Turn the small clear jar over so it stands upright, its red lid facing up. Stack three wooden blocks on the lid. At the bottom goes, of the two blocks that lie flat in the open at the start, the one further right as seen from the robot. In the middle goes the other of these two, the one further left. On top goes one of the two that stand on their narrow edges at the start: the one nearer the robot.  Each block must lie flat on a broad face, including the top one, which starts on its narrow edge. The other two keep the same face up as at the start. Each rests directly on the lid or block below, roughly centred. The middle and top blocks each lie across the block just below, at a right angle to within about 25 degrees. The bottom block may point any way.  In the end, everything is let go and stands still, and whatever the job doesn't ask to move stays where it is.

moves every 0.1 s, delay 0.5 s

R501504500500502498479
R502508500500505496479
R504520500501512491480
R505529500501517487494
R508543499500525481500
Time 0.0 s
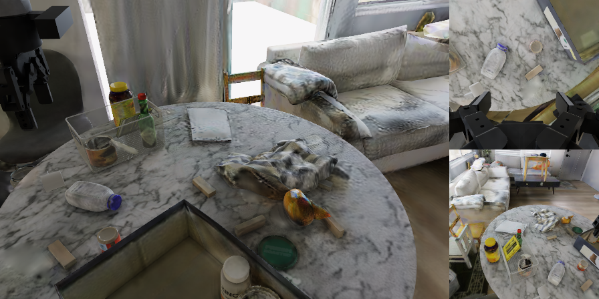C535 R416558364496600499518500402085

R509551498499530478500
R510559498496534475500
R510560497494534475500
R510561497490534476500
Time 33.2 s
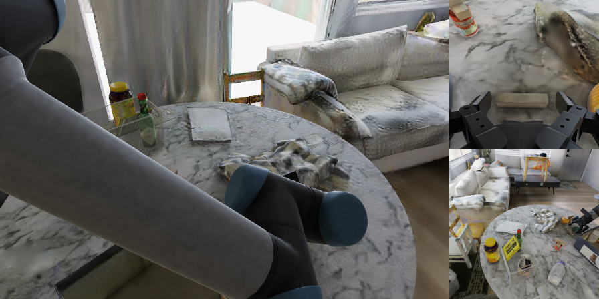C535 R510629370466570563588500547085

R498510504
R498508503
R498507502
R499504501
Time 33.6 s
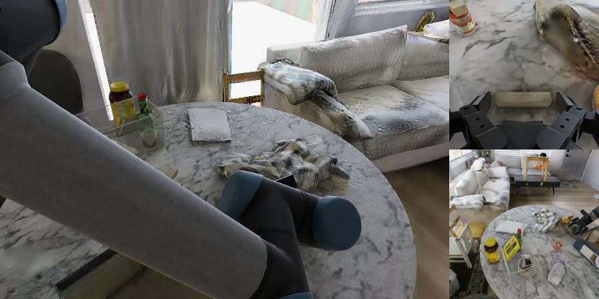C535 R509632370468571563589500546085

R499503501
hold
hold
hold
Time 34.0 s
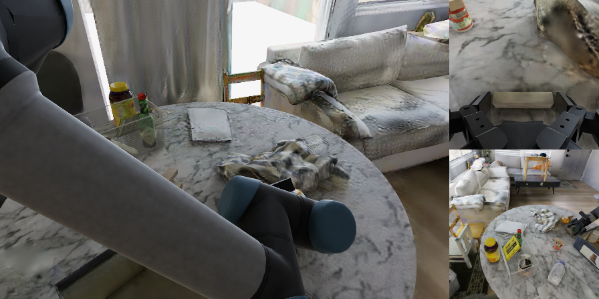C535 R509635371468571563589500545085

hold
R500500500500500500479
R500500500500500500479
R500500500500500500480
R500499500500500500490
R500493500500500500490
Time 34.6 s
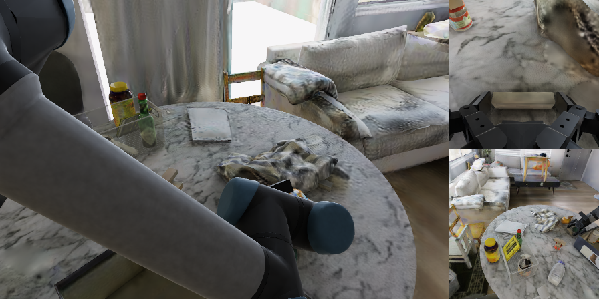C535 R508635371468571563589500545085

R500488500500500500490
R497479509495503498490
R496475519490506495490
R490471537480512491490
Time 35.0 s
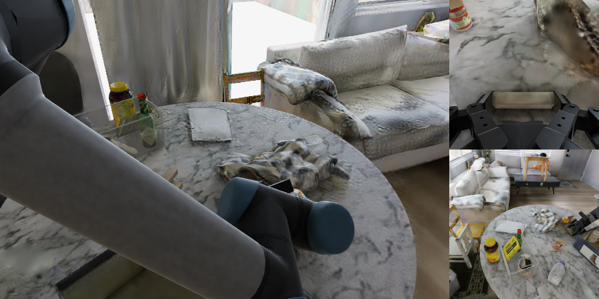C535 R508635371468571563589500545074

R486471548473515488490
R478472551467519488490
R474473545465519489490
R467476533464520491490
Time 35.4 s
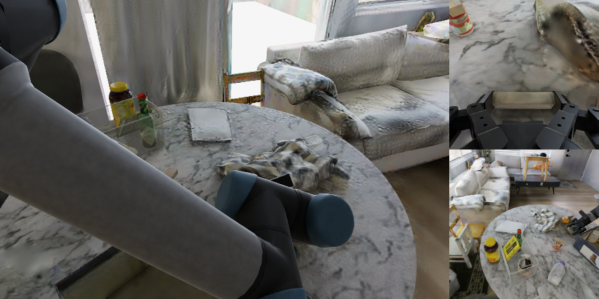C535 R508631373470573561590501544073

R464476527463519493490
R460477518463520496490
R459476515463520498490
R454479506463520500490
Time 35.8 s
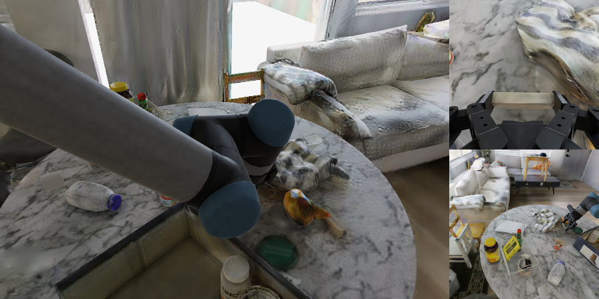C535 R502622389489592537597501525073

R451481500463519502490
R448485489465518505490
R447487483467518506490
R455495482474515506490
